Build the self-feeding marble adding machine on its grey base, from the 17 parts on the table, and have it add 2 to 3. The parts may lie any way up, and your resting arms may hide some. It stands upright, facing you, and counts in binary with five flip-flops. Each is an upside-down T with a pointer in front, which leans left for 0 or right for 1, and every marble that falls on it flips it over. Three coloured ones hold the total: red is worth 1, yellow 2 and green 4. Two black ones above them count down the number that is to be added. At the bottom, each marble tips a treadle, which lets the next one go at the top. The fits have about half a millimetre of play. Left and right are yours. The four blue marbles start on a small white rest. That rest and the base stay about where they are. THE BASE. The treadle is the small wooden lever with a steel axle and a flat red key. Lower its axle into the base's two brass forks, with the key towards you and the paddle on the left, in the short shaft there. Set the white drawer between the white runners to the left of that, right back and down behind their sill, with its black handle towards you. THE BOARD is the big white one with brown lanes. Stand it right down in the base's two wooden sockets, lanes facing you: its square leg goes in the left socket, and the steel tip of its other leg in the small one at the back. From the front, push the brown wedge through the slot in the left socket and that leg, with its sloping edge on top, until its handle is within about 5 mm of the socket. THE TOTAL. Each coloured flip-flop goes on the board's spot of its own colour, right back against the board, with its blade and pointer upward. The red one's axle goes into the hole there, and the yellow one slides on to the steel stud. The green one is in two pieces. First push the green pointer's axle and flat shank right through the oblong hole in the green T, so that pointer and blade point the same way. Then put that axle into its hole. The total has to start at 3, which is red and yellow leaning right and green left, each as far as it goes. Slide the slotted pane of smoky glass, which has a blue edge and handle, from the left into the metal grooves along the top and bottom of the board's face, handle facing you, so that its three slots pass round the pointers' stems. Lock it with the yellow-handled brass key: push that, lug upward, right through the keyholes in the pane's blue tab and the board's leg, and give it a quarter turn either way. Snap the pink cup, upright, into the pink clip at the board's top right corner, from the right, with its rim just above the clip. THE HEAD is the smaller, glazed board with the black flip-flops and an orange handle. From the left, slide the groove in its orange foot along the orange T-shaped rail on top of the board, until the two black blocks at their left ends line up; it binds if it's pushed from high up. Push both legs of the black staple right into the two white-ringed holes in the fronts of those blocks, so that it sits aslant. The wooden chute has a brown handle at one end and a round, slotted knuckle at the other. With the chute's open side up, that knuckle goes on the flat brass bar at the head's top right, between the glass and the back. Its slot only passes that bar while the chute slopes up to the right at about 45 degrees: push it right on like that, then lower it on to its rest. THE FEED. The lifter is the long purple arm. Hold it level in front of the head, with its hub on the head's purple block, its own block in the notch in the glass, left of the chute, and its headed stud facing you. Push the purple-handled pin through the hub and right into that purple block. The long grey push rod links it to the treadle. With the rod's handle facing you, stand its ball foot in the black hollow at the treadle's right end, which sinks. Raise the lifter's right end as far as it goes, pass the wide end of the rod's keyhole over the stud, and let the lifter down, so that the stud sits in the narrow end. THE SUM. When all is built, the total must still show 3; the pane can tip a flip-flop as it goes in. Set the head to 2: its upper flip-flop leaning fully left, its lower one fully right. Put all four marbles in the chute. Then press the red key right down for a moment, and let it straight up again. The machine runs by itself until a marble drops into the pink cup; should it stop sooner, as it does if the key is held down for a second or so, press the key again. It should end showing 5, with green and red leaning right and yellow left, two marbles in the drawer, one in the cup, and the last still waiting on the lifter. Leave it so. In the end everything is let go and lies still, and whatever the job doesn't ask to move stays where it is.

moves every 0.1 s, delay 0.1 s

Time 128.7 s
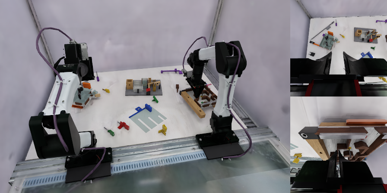C540 R573669453500600499594500534004 L427619431489545589599498514040

R500488501
R500495500
hold
R499503499
R499503501
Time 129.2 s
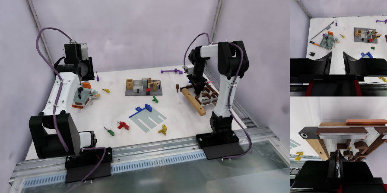C540 R573665453500600501594500533004 L427619431489545589599498514040

R499503502
R499503502
R500503502
R499503501
R500503502
R499503502
R499502502
R500502501
R500502501
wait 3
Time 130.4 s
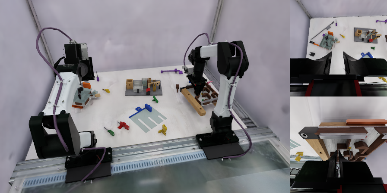C540 R573666453499600501594500533004 L427619431489545589599498514040

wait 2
R495488511507498497497
R490475522513497495497
R485460533520495493497
R481448540526494492497
R481440538528494492497
R483434534529495492497
